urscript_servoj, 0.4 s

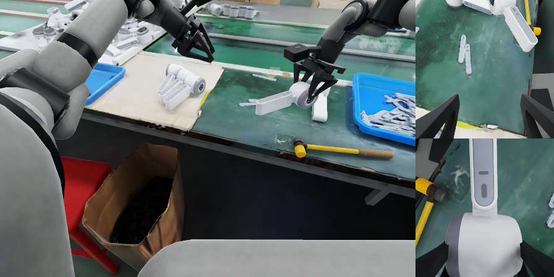R joints -75 46 -61 -75 12 -1 -90, 541 -196 107, -17 27 -95, 94 33 -8, 51. L joints -56 28 -23 -80 12 29 -93, 602 58 187, -11 -76 -64, -99 7 8, 60. Torso joints 440. Base. Camera 64 60 419, 70 0 -72, 0 -100 0
servoj([-1.3059, 0.8085, -1.0661, -1.3084, 0.2158, -0.0192, -1.5622]) # right
rq_move(110) # right
servoj([-0.9690, 0.4881, -0.4027, -1.3916, 0.2122, 0.5095, -1.6159]) # left
rq_move(85) # left
set_torso([0.440])
set_base([0.000, 0.000, 0.0000])

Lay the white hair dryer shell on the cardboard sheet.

servoj([-1.4192, 0.6804, -1.1299, -1.2553, 0.3097, 0.2739, -1.4937]) # right
rq_move(224) # right
rq_move(84) # left
set_base([0.000, 0.000, -0.0001])
